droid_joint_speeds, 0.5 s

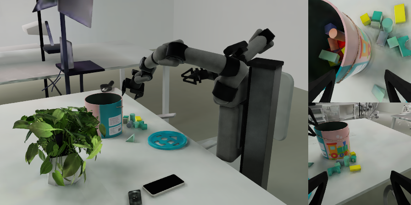R joints -21 126 -45 -145 80 -39 -18, 402 -224 254, 78 61 -15, 62 -79 -1, 88. L joints -109 36 -103 -87 89 31 -3, 522 128 217, 57 -15 -81, -66 -67 -34, 67. Camera -660 1527 845, 55 -76 -34, -81 -59 0

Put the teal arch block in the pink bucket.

[0.00, 0.00, 0.00, 0.00, 0.00, 0.00, 0.00, 0.01, 0.42, 0.18, -0.15, -0.55, 0.35, -0.66, 0.56, 0.35]
